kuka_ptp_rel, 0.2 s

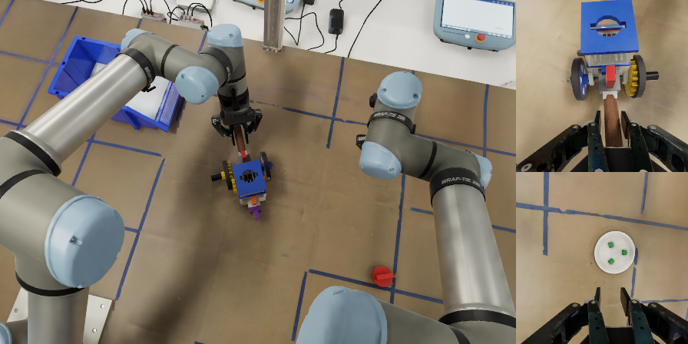R joints 83 -64 93 -122 -103 -12, 646 -376 127, 1 -22 -97, 8 -97 23, 33. L joints -105 -136 -62 -92 76 145, 617 9 90, -38 -16 -91, -39 92 0, 34. Camera 256 -122 972, 30 7 -95, 22 -98 0

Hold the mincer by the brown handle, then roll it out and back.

R: PTP_REL {A1 -0.70, A2 1.00, A3 -1.08, A4 0.18, A5 1.33, A6 -0.40}
R: GRIP(34.0)
L: PTP_REL {A1 0.21, A2 0.04, A3 0.18, A4 0.06, A5 -0.12, A6 0.04}
L: GRIP(33.4)
